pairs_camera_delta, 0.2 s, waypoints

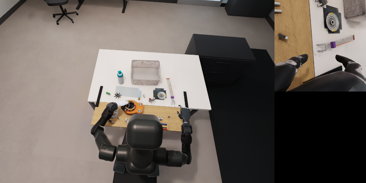R 373 160 1207, -28 -18 94, 13 -98 -15, 48, tips -17 87 169, -16 156 178, -33 104 137, -39 104 115, -53 104 115. L -92 167 1294, 54 75 37, 58 -65 49, 10, tips 42 113 146, 40 155 144, 50 116 106, 63 116 91, 86 113 82. Camera 1286, 2 -52 -86

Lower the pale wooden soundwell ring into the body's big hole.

R: position x=+0 y=+0 z=+0 rotation rx=+0.1 ry=+0.0 rz=+0.1 grip=+3 thumb thumb_x=+0 thumb_y=+0 thumb_z=+0 index index_x=+0 index_y=-1 index_z=+0 | L: position x=+1 y=+5 z=+7 rotation rx=-0.5 ry=+0.4 rz=-0.2 grip=-10 thumb thumb_x=+0 thumb_y=+0 thumb_z=+0
